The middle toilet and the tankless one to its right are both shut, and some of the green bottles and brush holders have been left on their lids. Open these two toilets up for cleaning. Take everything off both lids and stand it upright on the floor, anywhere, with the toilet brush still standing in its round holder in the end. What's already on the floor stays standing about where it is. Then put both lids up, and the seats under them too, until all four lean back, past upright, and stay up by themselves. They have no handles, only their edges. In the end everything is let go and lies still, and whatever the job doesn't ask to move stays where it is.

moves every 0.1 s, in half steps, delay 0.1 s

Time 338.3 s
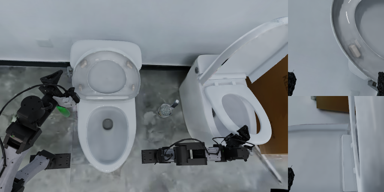C569 R684740293565516575498598481095 L458685328539522589536586463093

R469324582514486461500
R467326584516486465500
R468330588520486469500
R468334592524488474500
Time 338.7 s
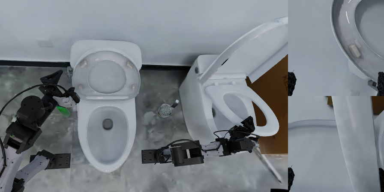C569 R684726303564510576505598483095 L458685328539522589536586463093

R466342594527488478500
R466350596529488482500
R468362598529488484500
R473376602529488488500
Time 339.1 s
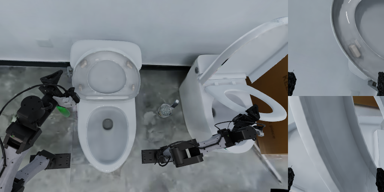C569 R682712316563503578508599490095 L458685328539522589536586463093

R475390606528488492500
R479404608526488496500
R483420607522490499500
R487432605520492501500
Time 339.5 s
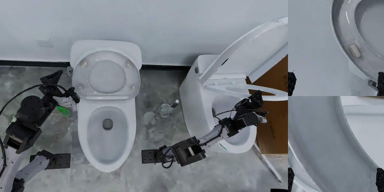C569 R680700331560496580509600498095 L458685328539522589536586463093

R489444605520494503500
R491452605518494505500
R489460605518494505500
R489466605518496507500
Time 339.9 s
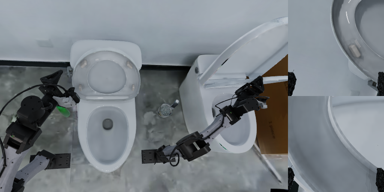C569 R679694348558492581507600504095 L458685328539522589536586463093

R491474605518496507500
R491480605516496507500
R491488605516496507500
R493494603516496507500
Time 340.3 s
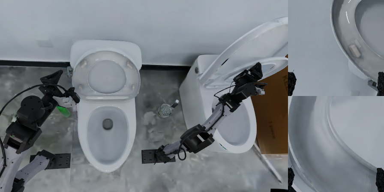C569 R678691365556489582505599510095 L458685328539522589536586463093

R492498597514496505500
R492502593514496505500
R495504572512498505500
R498504556510498503500
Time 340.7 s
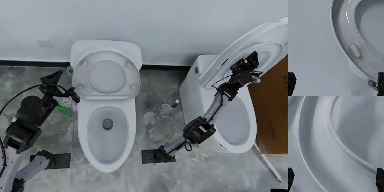C569 R677691380555487583502599514094 L458685328539522589536586463093

R493506541508496503500
R484512537504492504500
R478518537502490504500
R478518537502488504500
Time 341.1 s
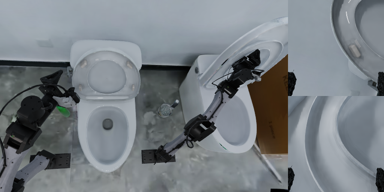C569 R679689381558484580503599517094 L458685328539522589536586463093

R476518538502488504500
R476518538502488504500
R476518538502486502500
R476518538502486502500
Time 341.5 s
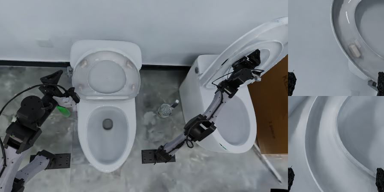C569 R679689381559485579503599517094 L458685328539522589536586463093

R465522520502486502500
R454526505502486502500
R439532480502486504500
R425522457504486502500
R414486433512486495500
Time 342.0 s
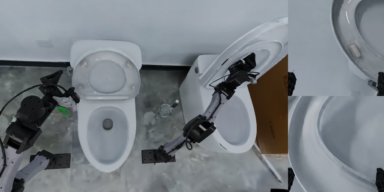C569 R678697380559490580500599513094 L458685328539523589536586463093

R412446414521488489500
R420420407525492482500
R430420410527494482500
R445432423523496484500
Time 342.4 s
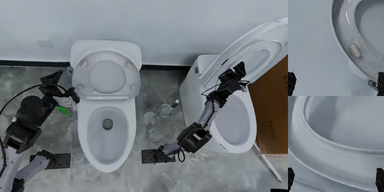C569 R665704369556496583495600508094 L458685328539523589536586463093

R454452435519496487500
R465460448517496489500
R471462454517496491500
R480458463517498489500
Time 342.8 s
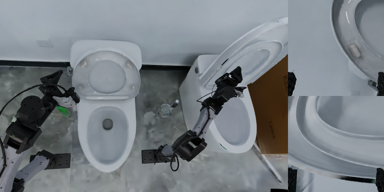C569 R658703362555494583496599510094 L458685328539523589536586463093

R486454471517498489500
R492452474517498489500
R492454476517498489500
R492454476517498491500
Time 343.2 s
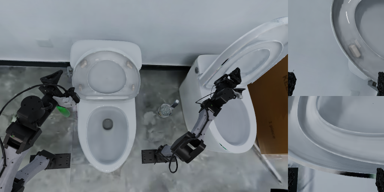C569 R657703360554493584496599511094 L458685328539523589536586463093

R493456478515498491500
R493456478515498491500
R493456478515498491500
R493456478515498491500
R493456478515498491500
R493456478515498491500
R493458480515500491500
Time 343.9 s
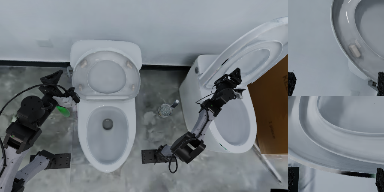C569 R657702360554492584497599512094 L458685328539523589536586463093

R493466486511500491500
R496478494508500493500
R500492498
hold
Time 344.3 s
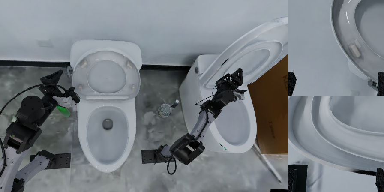C569 R656698358554486583500599517094 L458685328539523589536586463093

hold
hold
hold
hold
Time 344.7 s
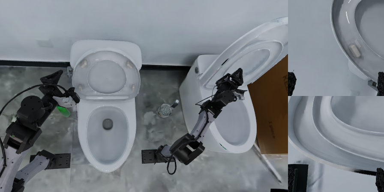C569 R656698358554485583500598517094 L458685328539523589536586463093

hold
hold
hold
hold
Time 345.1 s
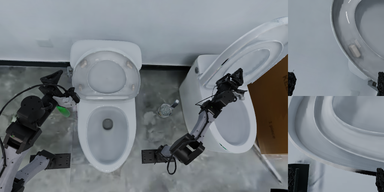C569 R656697358554484583501598518094 L458685328539523589536586463093

hold
hold
hold
hold
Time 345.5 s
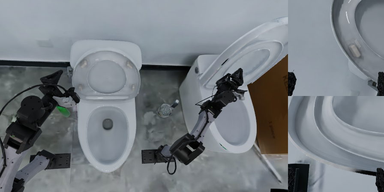C569 R656697358554484583501598518094 L458685328539523589536586463093

hold
hold
hold
hold
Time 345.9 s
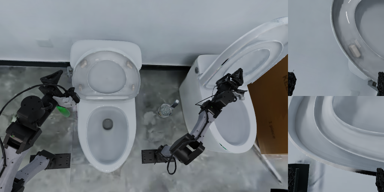C569 R656697358554484583501598518094 L458685328539523589536586463093

done
